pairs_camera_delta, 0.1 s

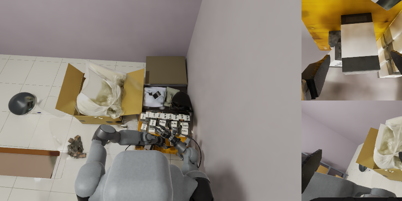R 38 173 1111, -76 -58 31, 36 2 93, 100. L 174 358 1375, 77 25 59, -3 -90 43, 79. Camera 1469, -1 -43 -90

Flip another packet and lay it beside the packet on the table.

R: position x=+0 y=+0 z=+0 rotation rx=+0.0 ry=-0.1 rz=+0.0 | L: position x=+4 y=+3 z=+7 rotation rx=-0.2 ry=+0.0 rz=-0.6 grip=-1
